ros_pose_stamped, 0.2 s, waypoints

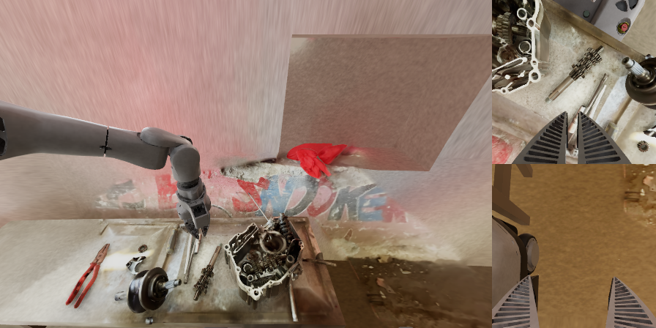R 149 -410 -121, 14 0 -99, -1 -100 0, 119. L 450 185 164, 3 1 -100, -48 88 -1, 15. Base. Camera 43 23 720, 84 0 -54, 0 -100 0
right_pose: {position: {x: 0.1495, y: -0.4101, z: -0.1206}, orientation: {x: -0.998, y: 0.003, z: -0.070, w: 0.001}}
right_gripper: {position: 0.1190}
left_pose: {position: {x: 0.4501, y: 0.1849, z: 0.1638}, orientation: {x: -0.248, y: 0.969, z: 0.001, w: 0.016}}
left_gripper: {position: 0.0152}
base: {forward: 0.0000, left: 0.0000, turn_left: 0.000}

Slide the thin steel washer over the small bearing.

right_pose: {position: {x: 0.1495, y: -0.4104, z: -0.1205}, orientation: {x: -0.997, y: 0.003, z: -0.071, w: 0.000}}
left_pose: {position: {x: 0.4446, y: 0.1272, z: 0.1643}, orientation: {x: -0.274, y: 0.962, z: 0.002, w: 0.010}}
left_gripper: {position: 0.0062}
